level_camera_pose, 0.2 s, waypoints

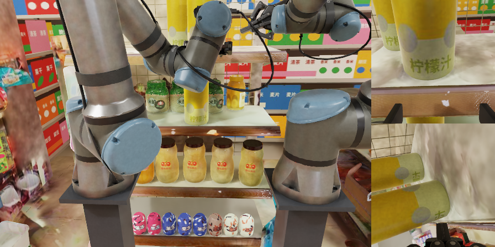R 196 32 948, -85 38 37, 27 91 -32, 1. L 67 101 900, 3 33 94, 100 3 -4, 88. Camera 380, -1 36 93, 100 2 0
R549508487415538537527591468001 L517525475503533594600503496088

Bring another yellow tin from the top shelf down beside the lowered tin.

R548507490415538537527591468000 L516524476504532595600502495088
